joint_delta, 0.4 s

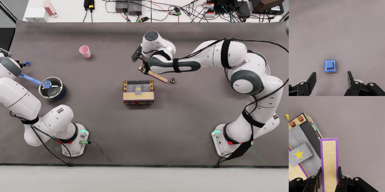R joints 23 30 36 -96 -17 121 3, 396 18 194, -3 5 -100, 87 -49 -5, 32. L joints 44 43 7 -91 -48 130 109, 534 1014 66, 45 -24 -86, -45 -89 1, 65. Camera -154 26 1214, 34 1 -94, 1 -100 -1

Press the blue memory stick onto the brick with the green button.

R583637497669436455397468 L496517502516502508490499
